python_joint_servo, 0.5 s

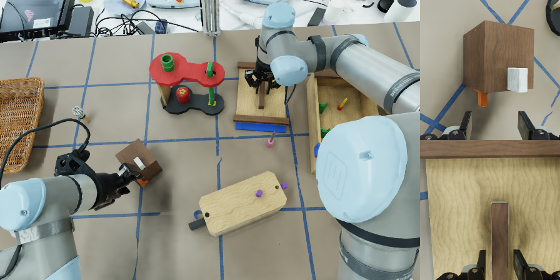R joints 96 -48 77 -121 -91 13, 709 -165 36, 0 0 -100, -13 -99 0, 34. L joints -76 -71 -150 -32 69 -30, 373 227 129, 35 -28 -89, 56 -70 44, 54. Camera 174 -3 817, 41 3 -91, -3 -100 -4
right.servo_j([1.675, -0.835, 1.351, -2.110, -1.582, 0.228])
right.gripper.move(0.034)
left.servo_j([-1.335, -1.242, -2.610, -0.551, 1.197, -0.516])
left.gripper.move(0.054)

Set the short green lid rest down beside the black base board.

right.servo_j([1.674, -0.851, 1.345, -2.092, -1.582, 0.228])
